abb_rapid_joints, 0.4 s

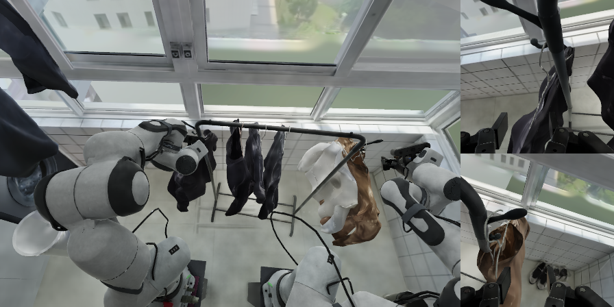R joints 66 -49 -110 -123 -48 168 -40, 543 -649 1308, 69 -4 -72, 23 -93 27, 47. L joints 48 16 -42 -140 120 163 -105, 539 248 1194, 57 17 -81, 3 -98 -19, 53. Camera -2 21 2218, 48 2 -88, 9 -100 2
T_ROB_R: MoveAbsJ [66.3,-49.5,-110.0,-123.3,-47.6,168.1,-39.6], vmax, fine, tool0;
T_ROB_R: g_MoveTo 46.5;
T_ROB_L: MoveAbsJ [48.3,16.1,-41.9,-139.5,120.3,163.2,-105.1], vmax, fine, tool0;
T_ROB_L: g_MoveTo 52.7;

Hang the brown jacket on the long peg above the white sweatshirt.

T_ROB_R: MoveAbsJ [54.3,-52.1,-100.4,-129.1,-45.6,162.5,-45.0], vmax, fine, tool0;
T_ROB_R: g_MoveTo 53.4;
